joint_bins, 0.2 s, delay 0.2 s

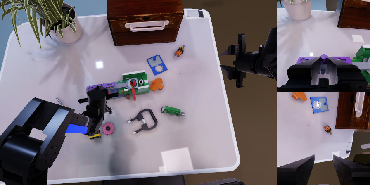R joints -24 100 70 -22 -23 70, 436 -378 260, 57 15 -81, 81 2 58, 39. L joints -27 137 56 55 -22 164, 473 116 102, 86 0 -51, 1 -100 2, 13. Camera 206 -40 759, 30 -3 -95, -16 -99 -2

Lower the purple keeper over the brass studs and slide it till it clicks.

128 128 128 128 128 128 106 128 128 128 128 128 128 0
